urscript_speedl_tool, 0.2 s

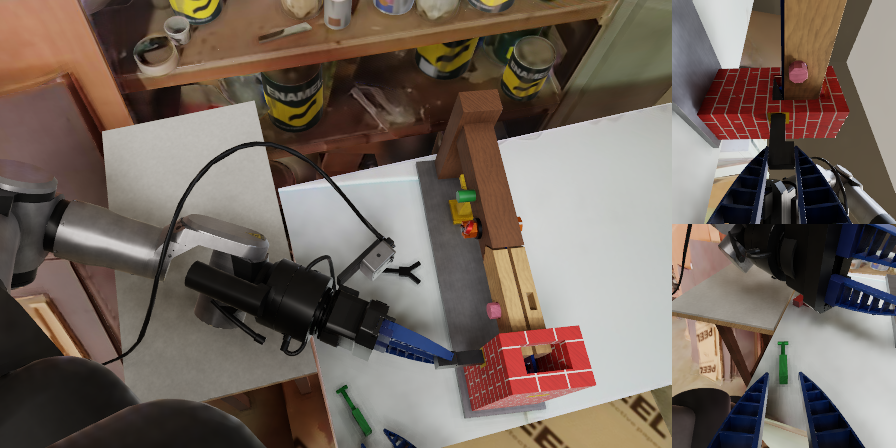R 54 735 22, -48 41 78, 85 1 52, 29. L 123 668 120, 93 1 -37, 1 -100 1, 25. Camera 775, 0 91 41, 100 0 0

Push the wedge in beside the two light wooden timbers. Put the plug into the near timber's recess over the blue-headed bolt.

speedl(in_tool([0.000, 0.000, 0.000, 0.00, 0.00, 0.00]), a=5) # right
rq_move(179) # right
speedl(in_tool([0.010, 0.002, 0.016, 0.00, 0.00, 0.00]), a=5) # left
rq_move(255) # left
